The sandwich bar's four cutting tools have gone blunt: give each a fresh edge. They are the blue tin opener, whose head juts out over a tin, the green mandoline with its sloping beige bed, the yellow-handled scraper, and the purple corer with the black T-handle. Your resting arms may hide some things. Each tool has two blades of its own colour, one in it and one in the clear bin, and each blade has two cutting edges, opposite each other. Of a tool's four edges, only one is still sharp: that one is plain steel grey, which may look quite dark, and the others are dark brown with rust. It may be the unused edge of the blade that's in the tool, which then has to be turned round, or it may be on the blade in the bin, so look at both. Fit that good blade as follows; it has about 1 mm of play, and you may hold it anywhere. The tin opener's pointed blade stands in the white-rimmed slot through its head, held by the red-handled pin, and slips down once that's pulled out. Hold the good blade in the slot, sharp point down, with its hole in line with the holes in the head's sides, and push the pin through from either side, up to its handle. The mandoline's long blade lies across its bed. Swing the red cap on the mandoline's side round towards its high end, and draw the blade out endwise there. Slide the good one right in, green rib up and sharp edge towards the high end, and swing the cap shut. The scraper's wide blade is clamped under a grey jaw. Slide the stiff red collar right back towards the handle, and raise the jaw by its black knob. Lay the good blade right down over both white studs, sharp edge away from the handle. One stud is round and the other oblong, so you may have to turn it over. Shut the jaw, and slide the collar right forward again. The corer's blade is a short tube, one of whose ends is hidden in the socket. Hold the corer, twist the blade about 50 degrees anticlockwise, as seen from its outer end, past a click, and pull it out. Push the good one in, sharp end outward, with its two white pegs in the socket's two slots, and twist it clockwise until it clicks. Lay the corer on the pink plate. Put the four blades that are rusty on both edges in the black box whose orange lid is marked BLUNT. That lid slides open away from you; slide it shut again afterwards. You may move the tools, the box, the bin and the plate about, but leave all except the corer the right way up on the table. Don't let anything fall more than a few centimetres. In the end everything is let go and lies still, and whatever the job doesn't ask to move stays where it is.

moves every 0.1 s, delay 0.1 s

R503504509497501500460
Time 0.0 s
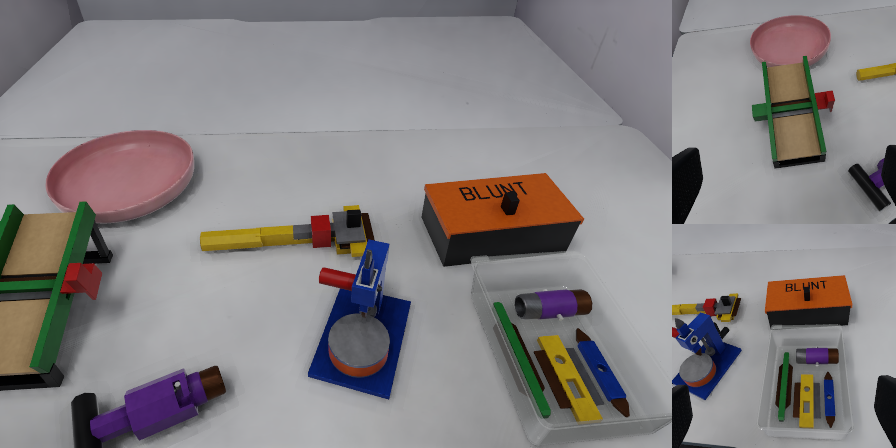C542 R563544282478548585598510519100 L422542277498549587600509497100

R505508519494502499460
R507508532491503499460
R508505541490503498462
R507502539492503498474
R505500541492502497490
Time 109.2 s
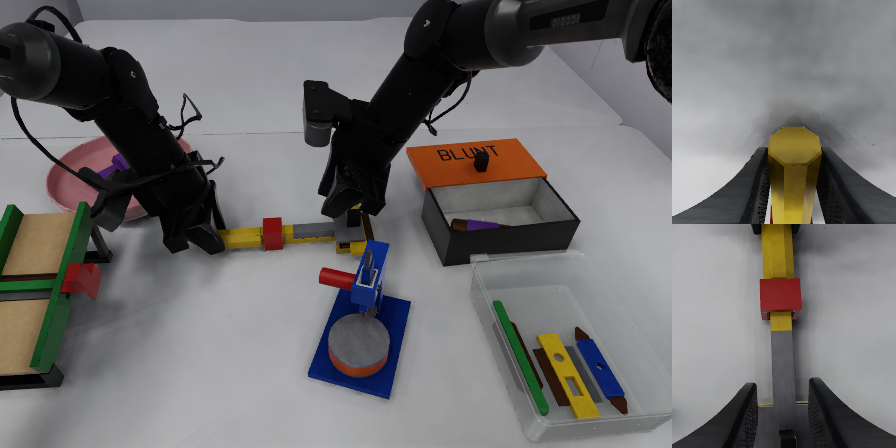C542 R500592359450587502491492599027 L464605357530595504490499599025

R516500502504499497500
R513500502503499498500
R511501501503499498500
R511502501503499498500
R511502501503499498500
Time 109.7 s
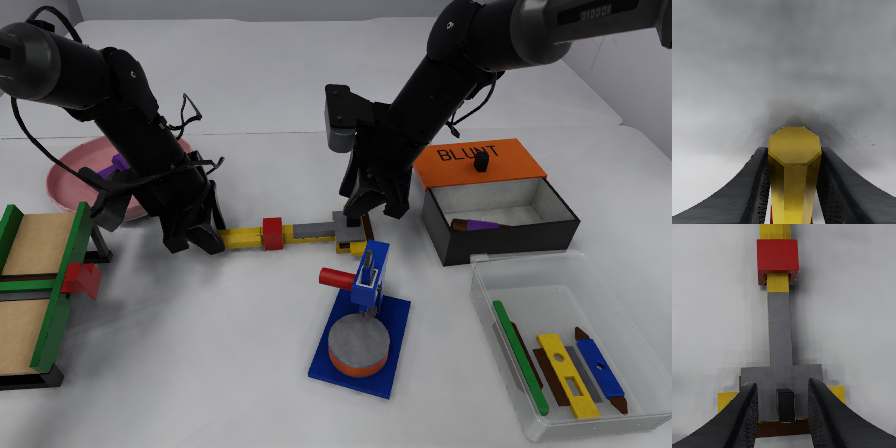C542 R506592360452588505491489599026 L464605357530595504490499599025

R511501501503499498500
R511501501503499498500
R509501501502499498500
R506500501502498498500
R504499500
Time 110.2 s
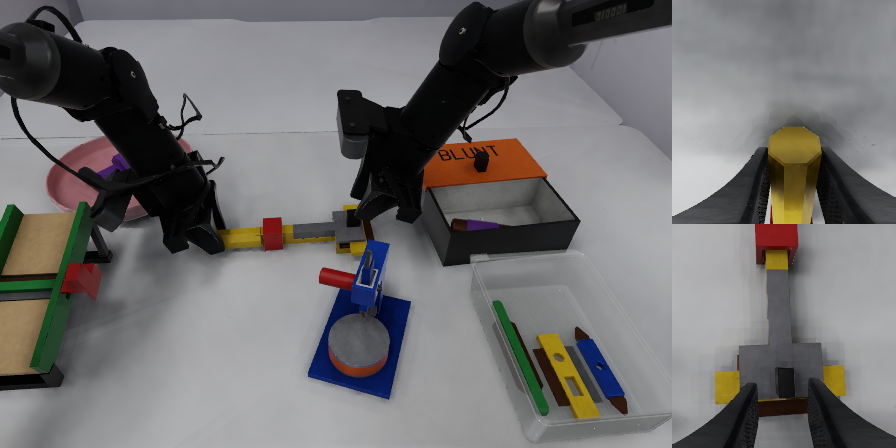C542 R509594360453588507492487599026 L464605357530595504490499599025

R503499500
R502499500
R502499499
R502499499
hold
hold
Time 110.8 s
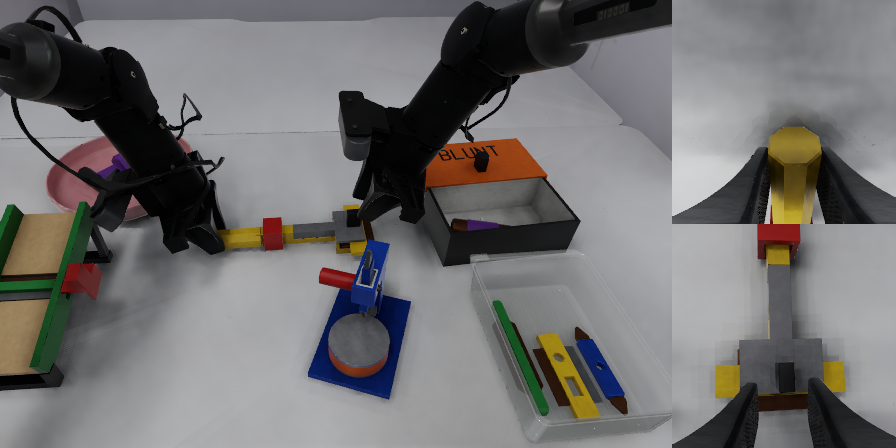C542 R510594360454588508490487599026 L464605357530595504490499599025

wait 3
R496504501
R493508501
R491512502
R490516502
R489515502
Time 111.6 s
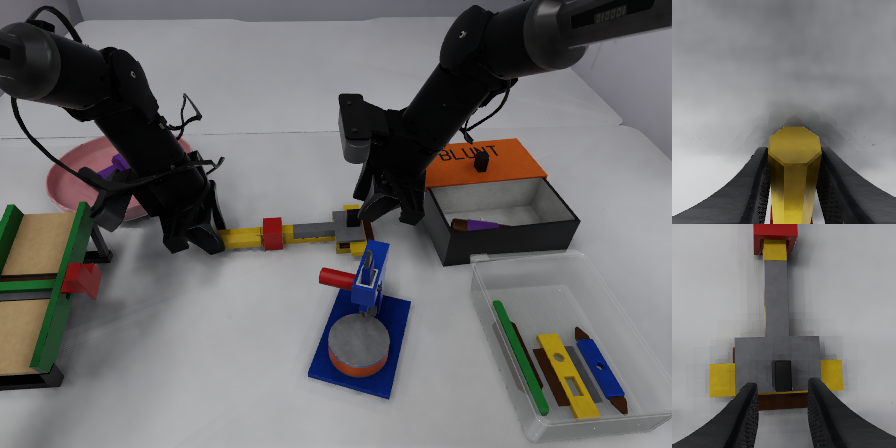C542 R510595361455589508490486598026 L464605357530595504490499599025

R490512502
R491506502
R493503502
R493501502
R494500502
